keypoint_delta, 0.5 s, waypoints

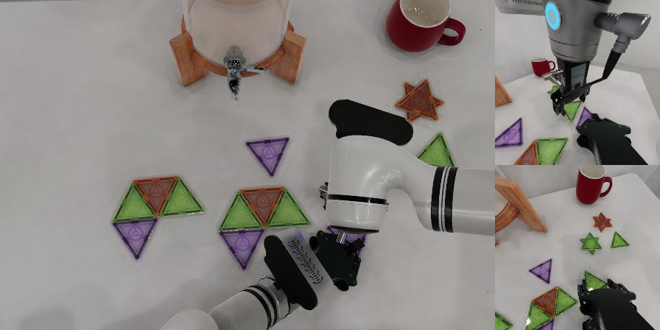R 156 891 183, 15 97 16, 93 -9 -36, 59. L 161 912 121, 70 55 45, 54 0 -84, 0. Camera 928, 0 97 26, 100 0 0

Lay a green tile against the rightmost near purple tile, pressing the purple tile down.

R500516496506499497495500502 L498502500498502501498502501
